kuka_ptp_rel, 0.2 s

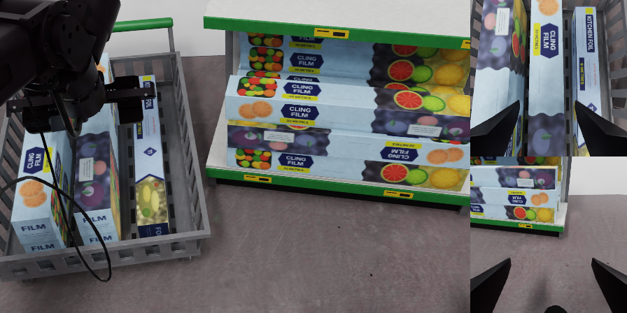R joints -3 5 0 -9 -2 0, 240 -314 111, 97 -4 -26, -4 -100 -1, 92. L joints -20 122 116 -55 -14 -22, 508 162 148, 51 6 -86, 9 -100 -1, 63. Camera -48 18 617, 71 -6 -70, -8 -100 0

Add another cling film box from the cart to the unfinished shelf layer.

L: PTP_REL {A1 0.29, A2 0.88, A3 0.33, A4 0.69, A5 0.15, A6 0.27}
L: GRIP(64.5)
